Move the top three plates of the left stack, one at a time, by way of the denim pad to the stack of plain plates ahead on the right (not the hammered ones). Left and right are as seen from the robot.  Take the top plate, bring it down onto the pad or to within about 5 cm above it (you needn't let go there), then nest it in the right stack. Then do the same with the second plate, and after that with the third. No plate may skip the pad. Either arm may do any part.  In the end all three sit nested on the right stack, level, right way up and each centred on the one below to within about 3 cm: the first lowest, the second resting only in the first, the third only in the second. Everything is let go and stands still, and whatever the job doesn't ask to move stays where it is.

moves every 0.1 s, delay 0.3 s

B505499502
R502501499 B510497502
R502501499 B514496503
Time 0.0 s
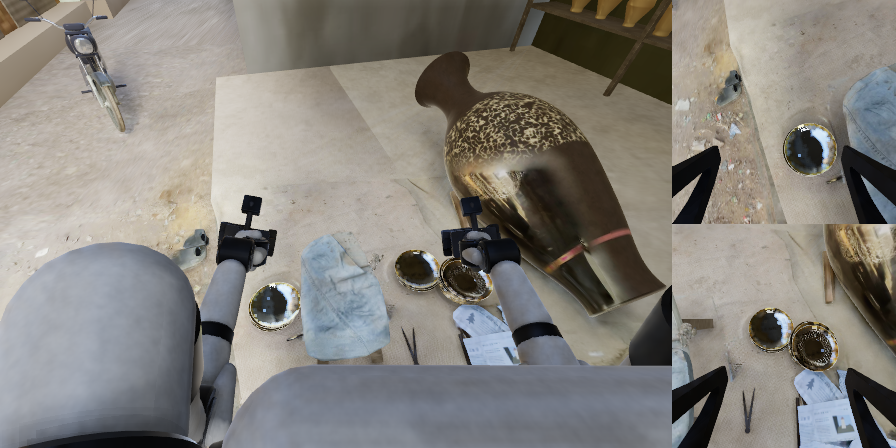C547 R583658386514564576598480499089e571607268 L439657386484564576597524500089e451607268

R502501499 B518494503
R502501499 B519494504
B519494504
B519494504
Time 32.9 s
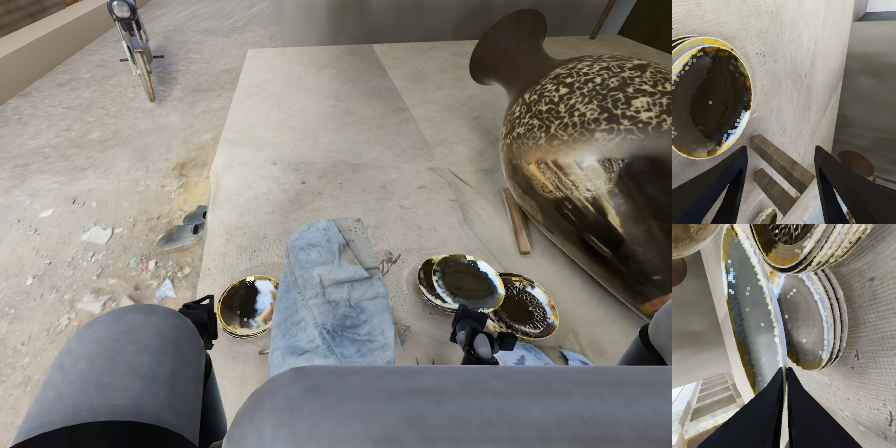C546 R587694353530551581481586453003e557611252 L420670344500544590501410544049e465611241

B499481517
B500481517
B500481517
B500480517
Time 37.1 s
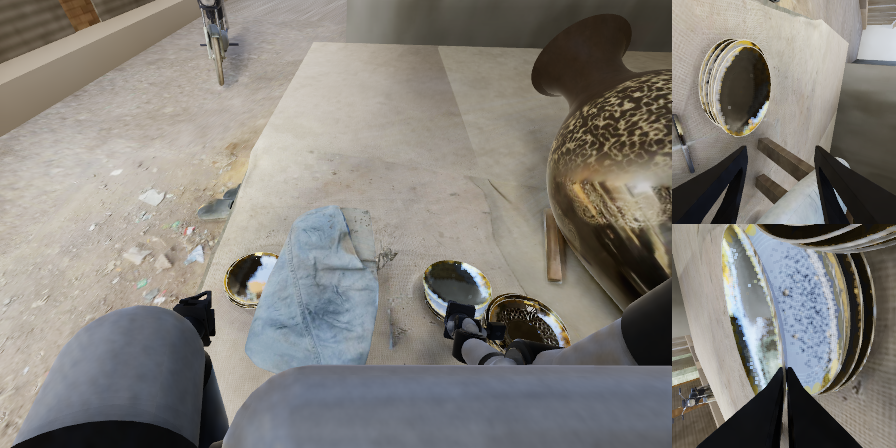C547 R588702359528560575489579440003e563598279 L422663343500544590501410544049e469609240

R500500502e500499504
R502500501
R502501500e499499503
R503500500
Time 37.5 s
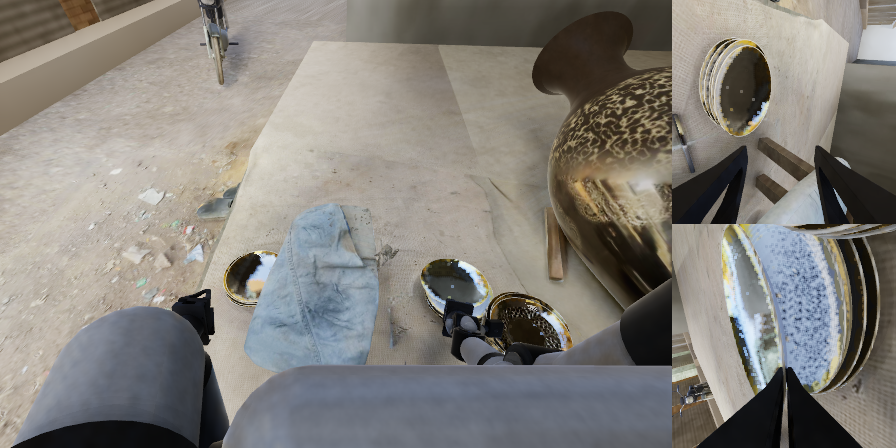C547 R584706359527561575489579440003e560602277 L420665343500545590501411545049e467613239

R499499502
R496501501e498499503
R502502498e498497506
R503500501
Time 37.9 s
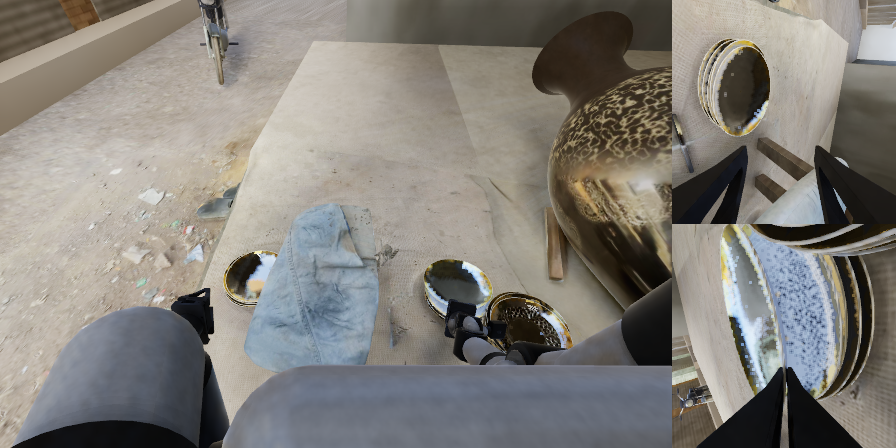C547 R585705359527560575489579440002e561602277 L420665343500544590501410544049e467613239

R504500500e496500503
R501500502e496500502
R495502500e495501501
R494502501
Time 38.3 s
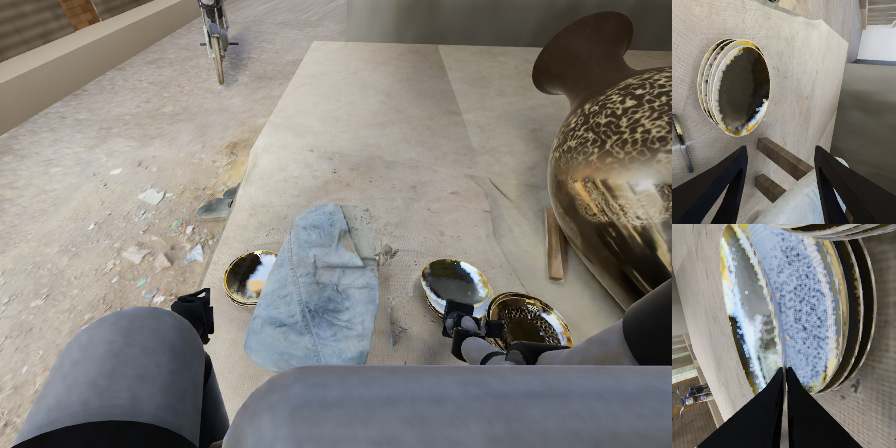C547 R585706359528561575488579440002e561602278 L420665343500544590501410544049e467613239

R496503499
hold
hold
hold
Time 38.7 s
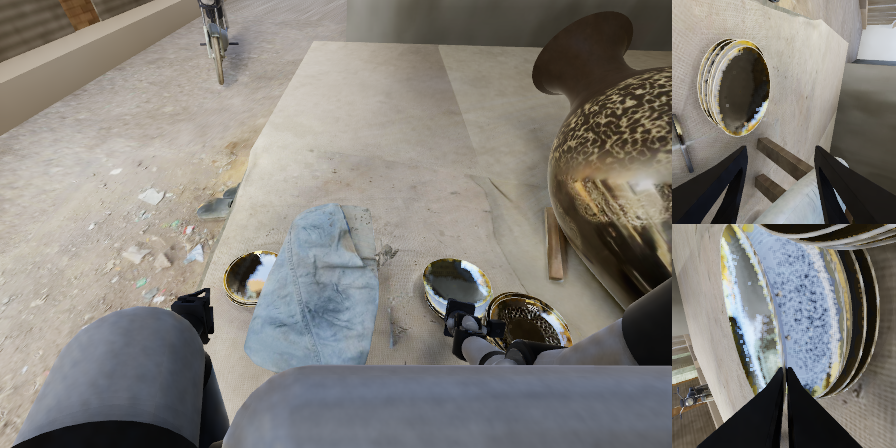C547 R585706359527561574489579440002e561602278 L420665343500544590501410544049e467613239

hold
hold
hold
hold
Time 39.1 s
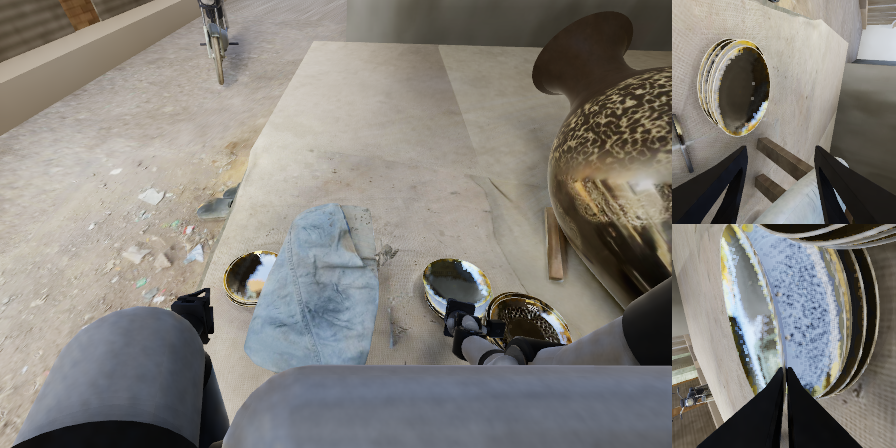C547 R585705359528560575489579440002e561601279 L420665343500544590501410544049e467613239

hold
hold
R500501500501500500540
R500501499501500500540
R499502498499500500540
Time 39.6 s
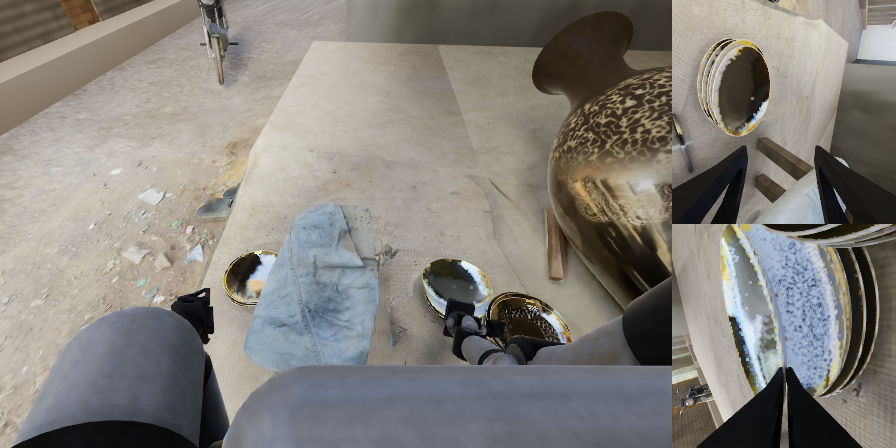C547 R585705359528560575489579440002e561601279 L420665343500544590501410544049e467614239

R499503497499500500540e500508490
R501502497500500500540
R503503494499501500532
R500504495499500500515
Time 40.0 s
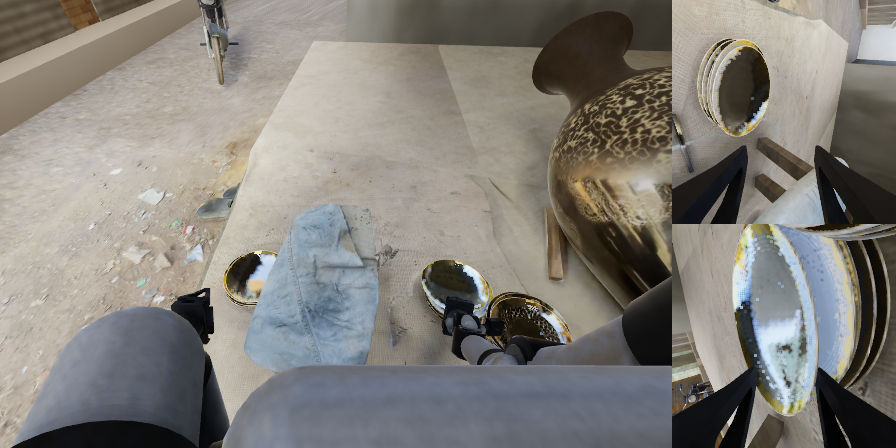C547 R584704361527559576489580441051e561601278 L420665343500544590501410544049e467614239

R501502497500500500505e502502497
R501502497
R503501498
R504501499
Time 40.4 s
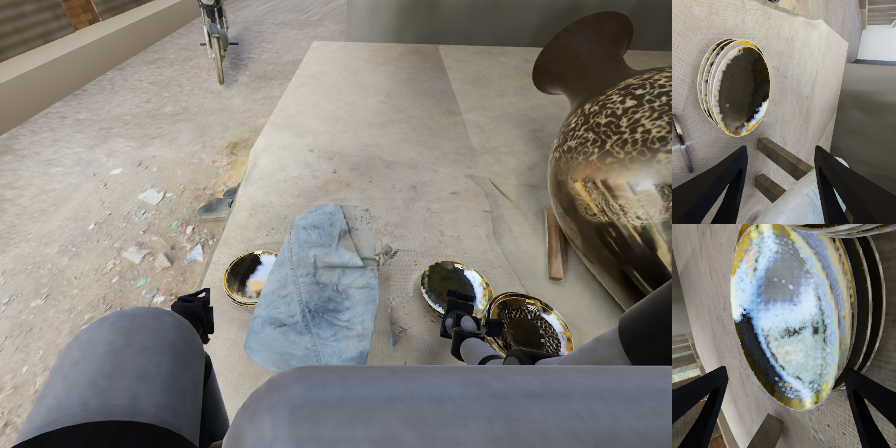C547 R584705359526560576489580441089e560603276 L420665343500544590501410544049e467614239

R500502498
R499502499
hold
hold
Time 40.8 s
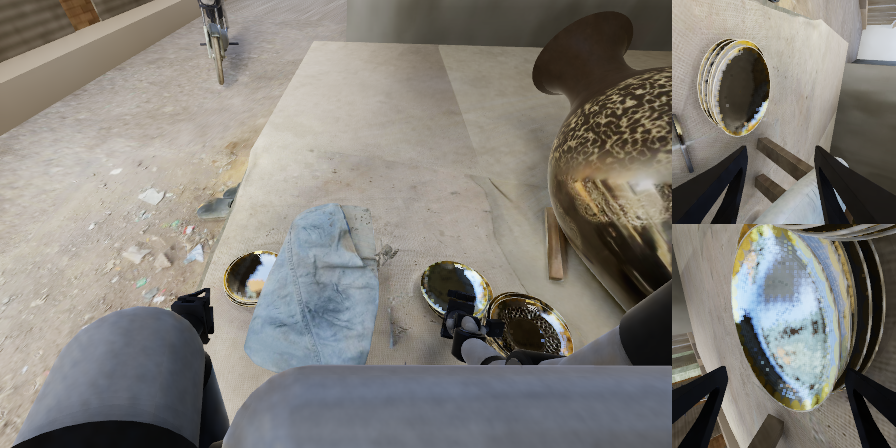C547 R585705359527559576489580441089e561603275 L420665343500544590501410544049e467614239

hold
hold
hold
hold
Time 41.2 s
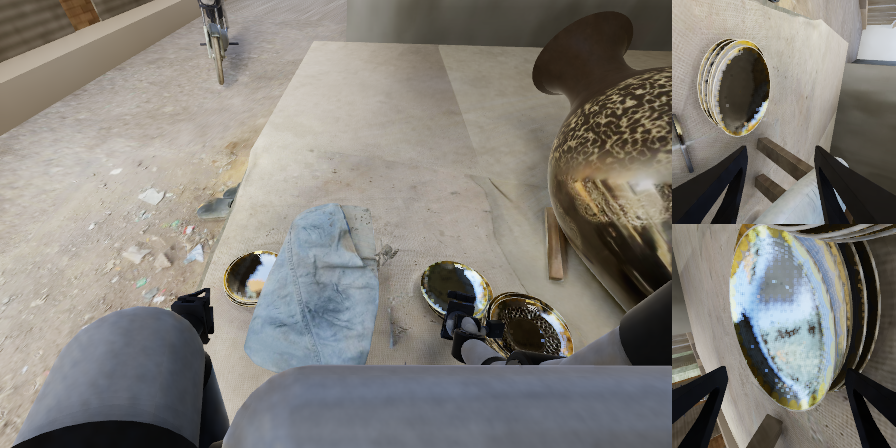C547 R585705359527559576489580441089e561603275 L420665343500544590501410544049e467614239

hold
R498501496
R497501493
R497502489501500500500
R498505484
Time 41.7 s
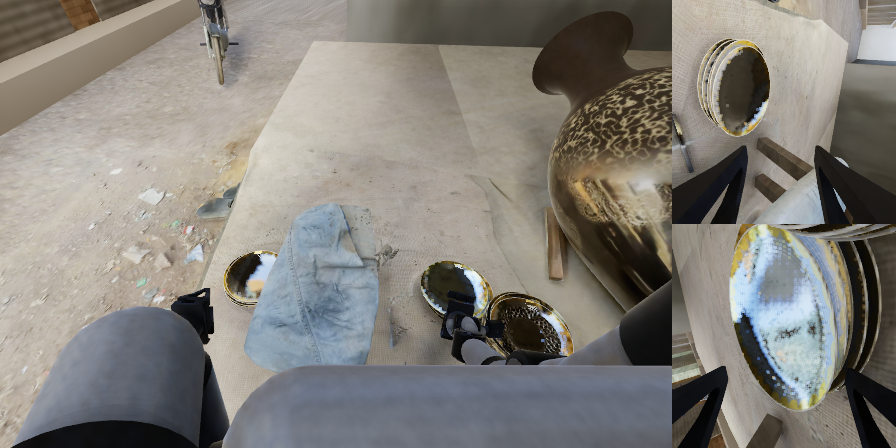C547 R585705360527559576489580441089e561604274 L420665343500544590501410544049e467614239

R498492486500500499500
R498477490501500499500
R499465487503498500500
R502463479504497501500
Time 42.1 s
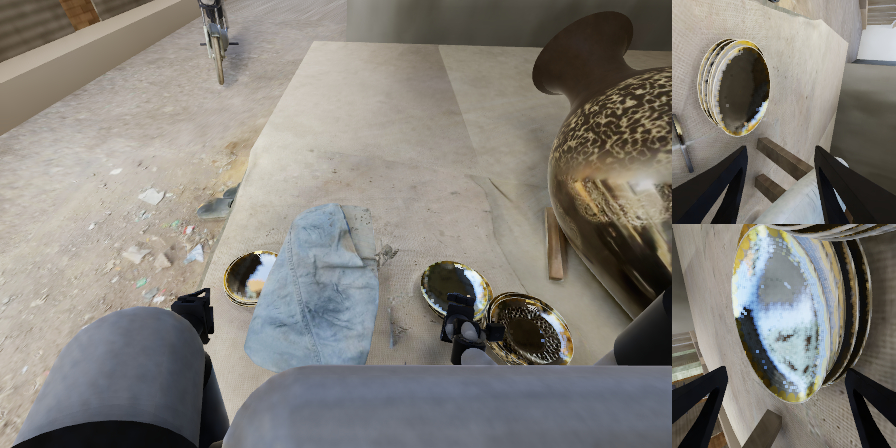C547 R584703356527558577490581442089e561609262 L420665343500544590501410544049e467614239

R503463470504495502500
R502462466504493504500
R504465471504493503500
R505471476504494502500
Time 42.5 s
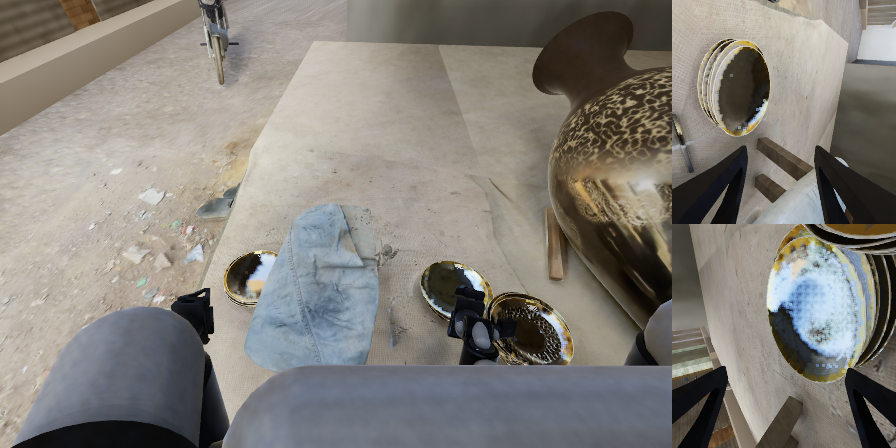C547 R584688353525553581491584447089e562612245 L420665343500544590501410544049e467614239

R499486486502497502500
R499496493
R499502497
hold
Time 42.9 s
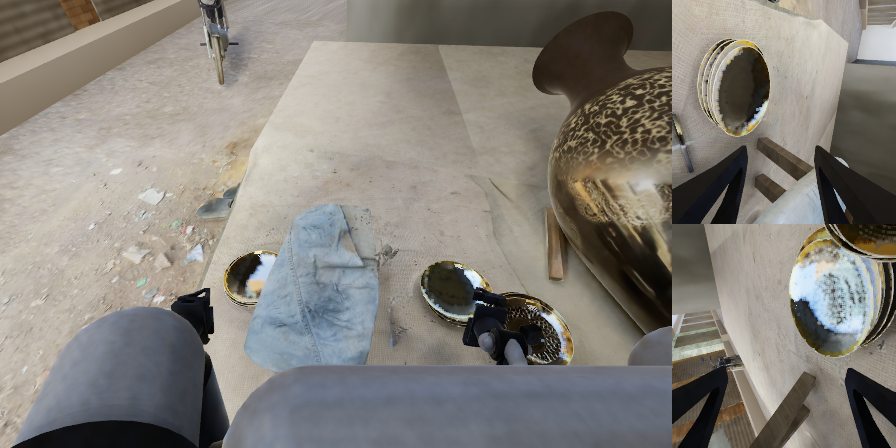C547 R585674344516549586492587452089e566612228 L420665343500544590501410544049e467614239

hold
B501504495
B502509490
B503514485
B503518484
B502519483
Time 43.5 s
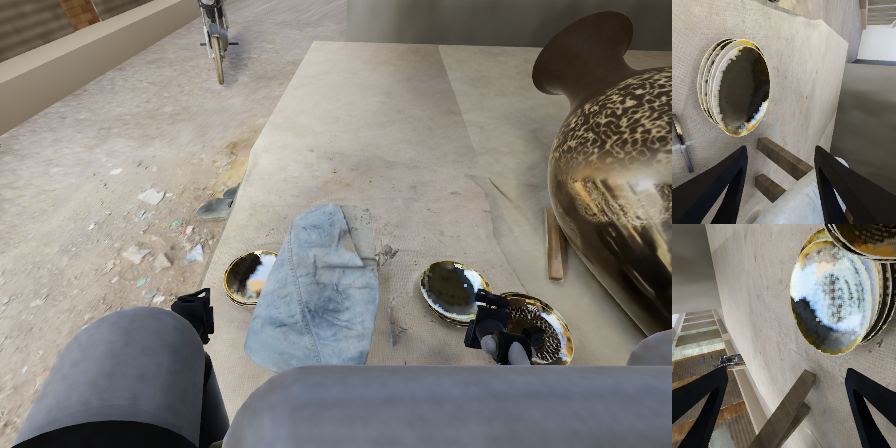C547 R585674343516549586491587452089e566611226 L420665343500545590501410545049e466614239

B502520483
B501520483
B501520483
B501520483
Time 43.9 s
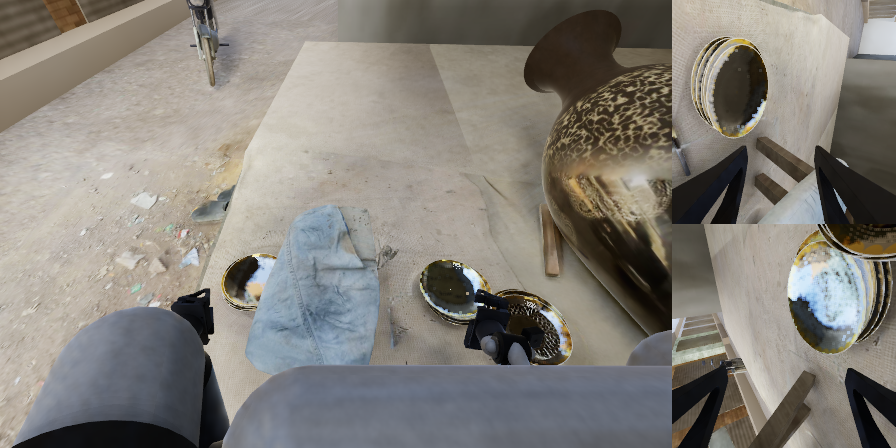C547 R592672339516549586491587452089e573609223 L427663341501545589501411545049e474611237

B501519483
B502519483
B502519483
B502519483
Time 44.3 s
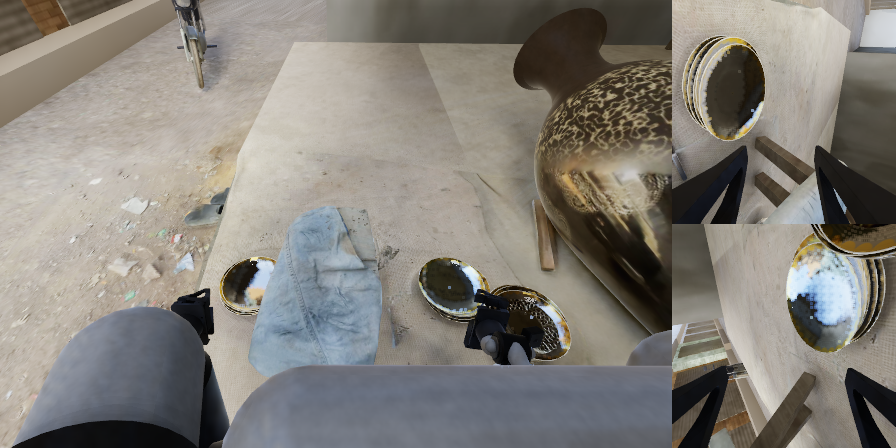C546 R591670346516549586491587452089e572608230 L426661348501545589501411545049e472610244

B501520483
B501520483
B501520483
B501520483
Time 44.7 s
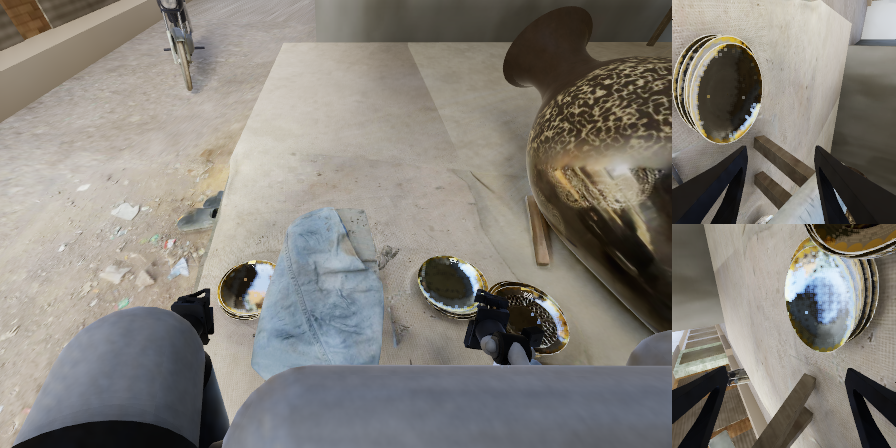C546 R590671342516549586491587452089e571609226 L425662342500545589501411545049e472611238

B501519483
B501519483
B501519483
B502519483
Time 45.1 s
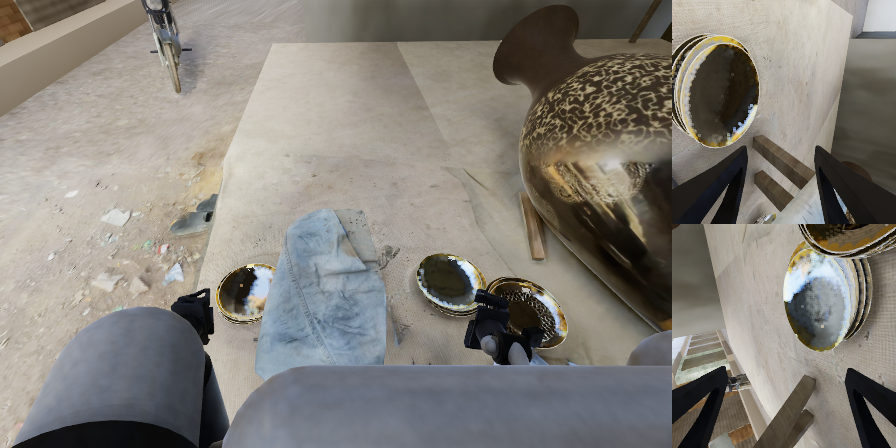C546 R591675343516549586491587452089e572612227 L426666344500545589501411545049e472614240

B502520483
B502520483
B501520483
B501520483
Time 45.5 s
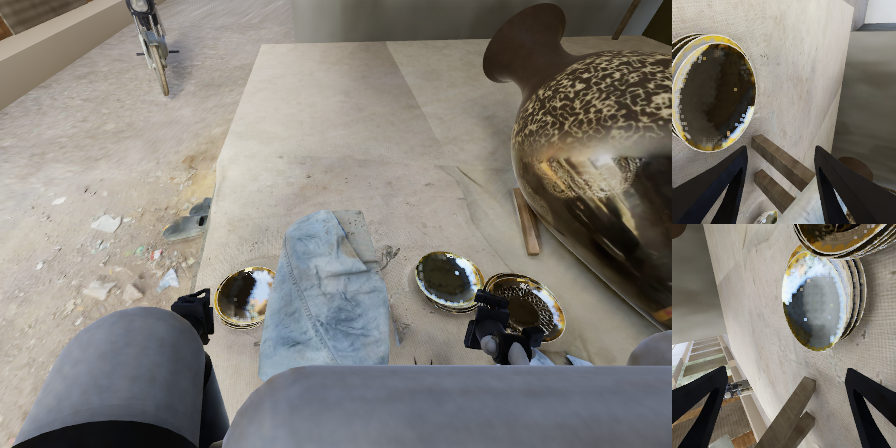C546 R590673345516549586491587452089e570610228 L424664345500545589501411545049e471613241

B501519483
B501519483
B501519483
B501519483
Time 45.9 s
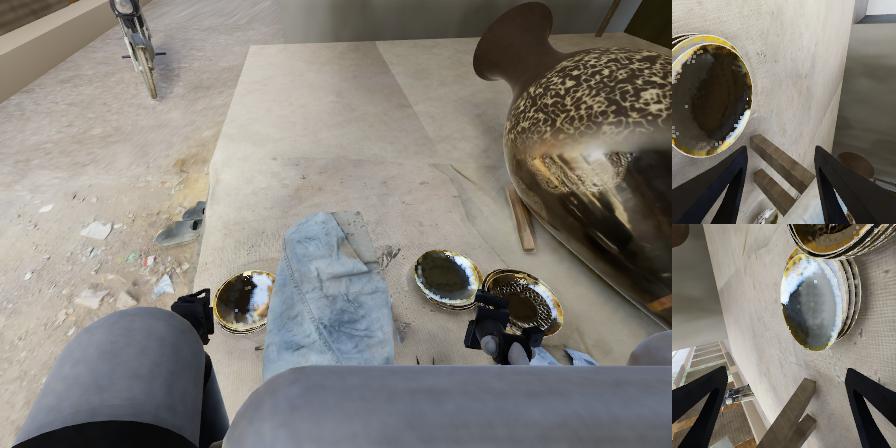C547 R591674342516549586491587452089e572612226 L426665342500545589501411545049e473614238

B501519483
B501519483
B501520483
B501515488
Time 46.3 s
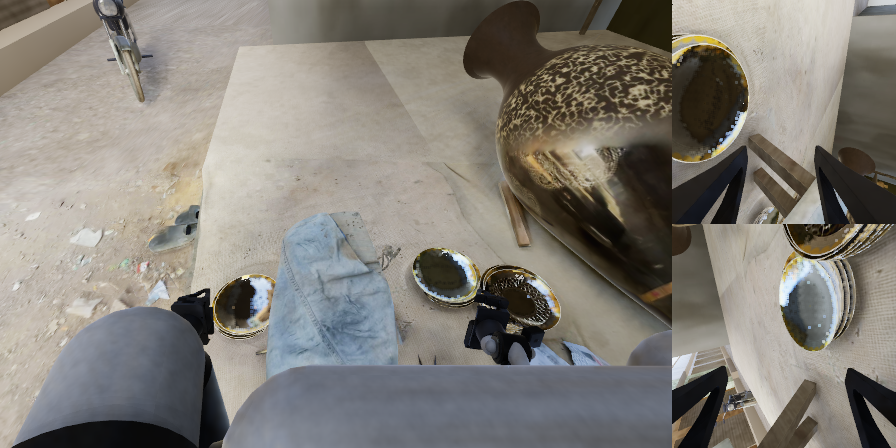C546 R585670342517549586491587452089e565608226 L420661344501545589501411545049e466610240

B500510494
B499505497
hold
hold
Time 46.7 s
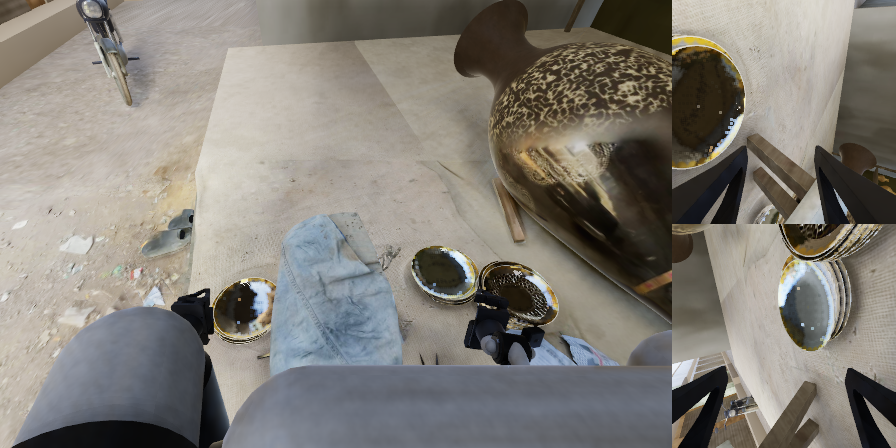C547 R587674345516549586491587452089e568611229 L422665347501545589501411545049e469613242

hold
L507511494498498499500
L514522489495495499500
L519531484493493499500
Re501501500 L513521489495496500500e514502494
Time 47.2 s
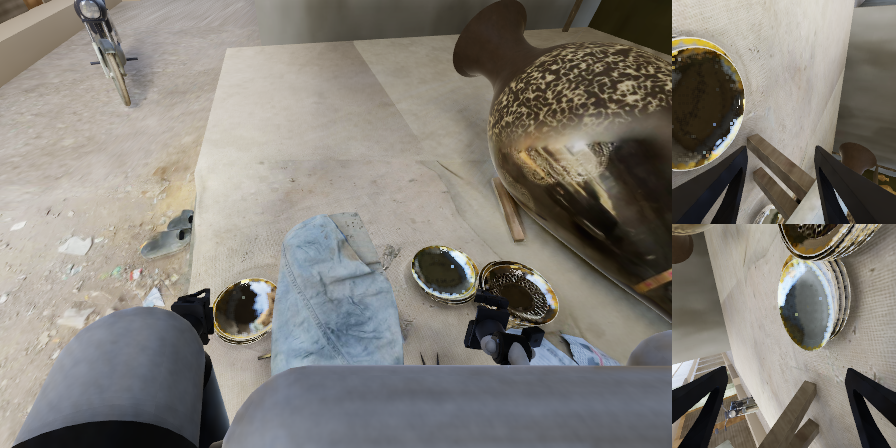C546 R588673344516549586491587452089e570610227 L423664344500545590501410545049e471612240

L511520489495495500500
Re500501500 L505512493497496501500e505501494
L511516492497497500500
Re500501500 L504512493497498500500e500501493
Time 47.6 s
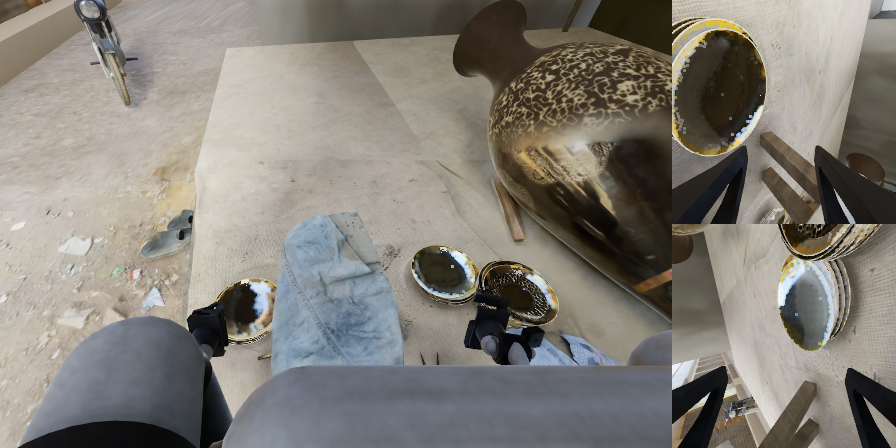C546 R588673344516549586491587452089e570610227 L429672339495551586496414550049e477613238

Re500501500 L501506496e495501493
L507514493497497500500
Re500501500 L506513492497497500500e502501493
L512521488495496499500
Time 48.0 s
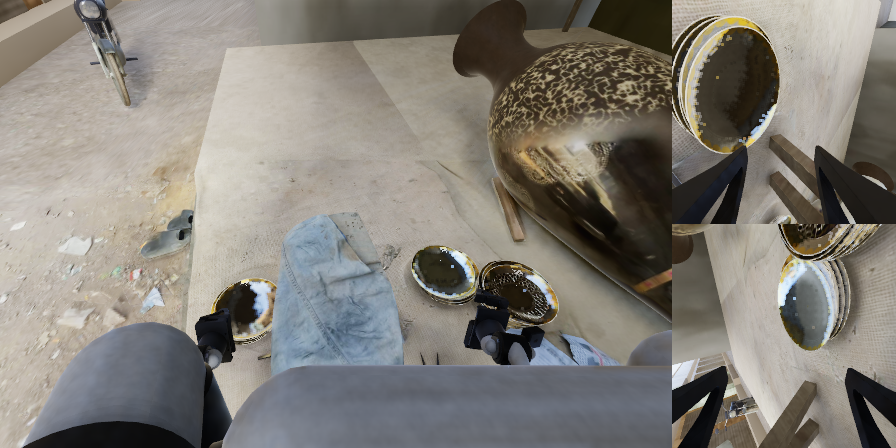C546 R588673344516549586491587452089e570610227 L432676337492553584494416553049e479613235

Re500501500 L507515492496496500500e503501495
L511520490495496499500
Re500501500 L507515491496497500500e502501495
L507522491496497500500
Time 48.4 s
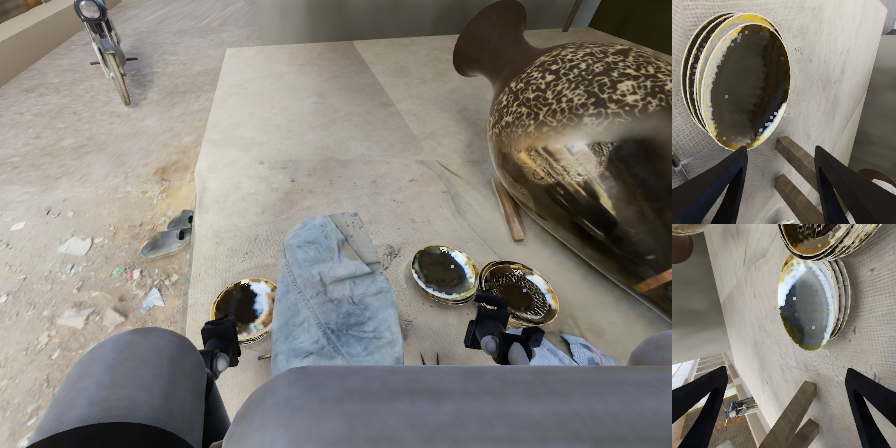C546 R588673344516549586491587452089e570610227 L435680335488556582492417556049e479613233

Re500501500 L505516495497498500500e498501499
L505518496497498500500
L505517498497497500500
Re500501500 L504513499e499501503
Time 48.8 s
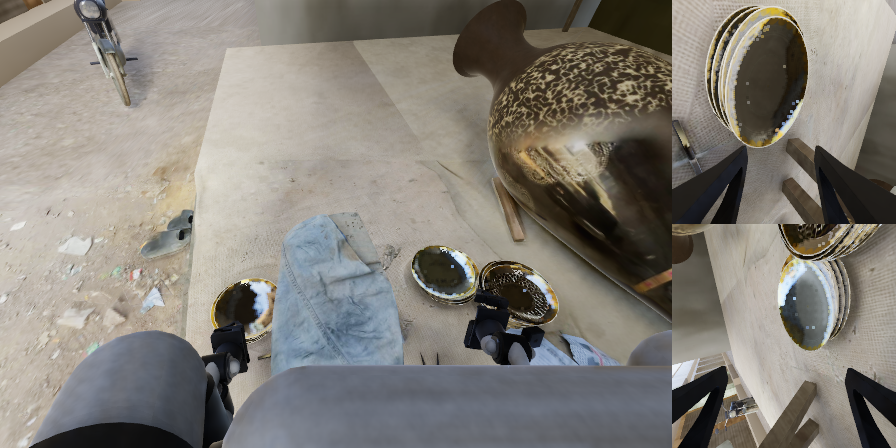C546 R588673344516549586491587452089e570610227 L438687332486561578488421560049e481613233

L504510500
L501510504500499500500
L498512503
L497508506
